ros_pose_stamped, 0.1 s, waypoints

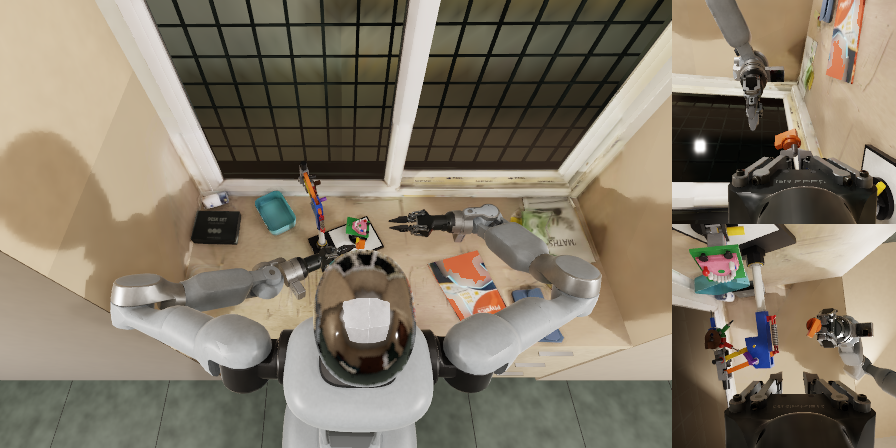R 461 -133 259, -2 100 -4, -99 -1 14, 24. L 407 -4 206, 46 -87 -16, -13 11 -99, 7. Camera -151 26 1309, 50 2 -86, 0 -100 -2
right_pose: {position: {x: 0.4608, y: -0.1328, z: 0.2588}, orientation: {x: -0.477, y: 0.540, z: 0.528, w: 0.450}}
right_gripper: {position: 0.0241}
left_pose: {position: {x: 0.4065, y: -0.0040, z: 0.2058}, orientation: {x: -0.208, y: 0.731, z: -0.636, w: 0.135}}
left_gripper: {position: 0.0074}

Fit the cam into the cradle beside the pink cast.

right_pose: {position: {x: 0.4603, y: -0.1331, z: 0.2585}, orientation: {x: -0.476, y: 0.540, z: 0.528, w: 0.450}}
right_gripper: {position: 0.0234}
left_pose: {position: {x: 0.4207, y: -0.0057, z: 0.2127}, orientation: {x: -0.176, y: 0.663, z: -0.697, w: 0.207}}
left_gripper: {position: 0.0000}
